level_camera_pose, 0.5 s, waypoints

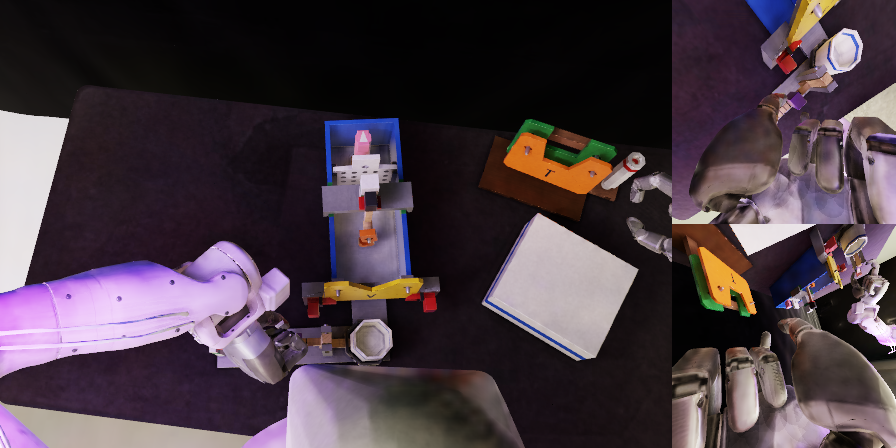R 401 766 250, -52 79 32, -20 25 -95, 21, tips -55 -80 195, -48 -104 194, -28 -77 100, -9 -79 93, 10 -87 83. L -73 939 91, 56 79 24, 17 17 -97, 38, tips -52 73 198, -51 120 198, -23 75 103, -3 77 97, 16 85 87. Camera 1045, 0 96 29, 100 0 0
R600692313448579532480525405021t500500500i500500500m500500500r500500500l500500500 L482735273556579524517517403038t500500500i500500500m500500500r500500500l500500500

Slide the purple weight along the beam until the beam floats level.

R600692313448579532480525405022 L484739274556579525518518403040
